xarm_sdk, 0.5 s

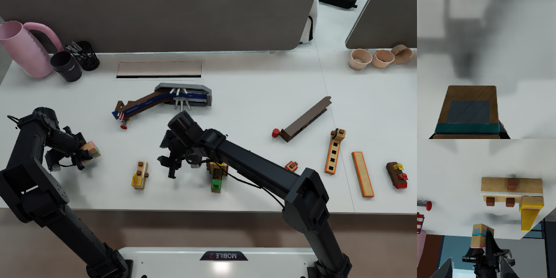R 330 188 136, 14 70 -70, -99 10 -9, 39. L 364 460 57, 11 -18 -98, 87 49 1, 31. Camera 2 7 865, 46 4 -89, 1 -100 -4
right.set_servo_cartesian([329.8, 187.6, 135.9, -172.6, 45.3, -90.6])
right.set_gripper_position(382)
left.set_servo_cartesian([364.4, 460.3, 57.4, 179.2, 12.1, 119.1])
left.set_gripper_position(301)

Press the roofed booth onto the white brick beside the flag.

right.set_servo_cartesian([360.1, 139.0, 156.2, -166.6, 43.2, -89.6])
right.set_gripper_position(386)
left.set_servo_cartesian([365.3, 420.1, 64.2, 179.0, 9.8, 95.6])
left.set_gripper_position(0)
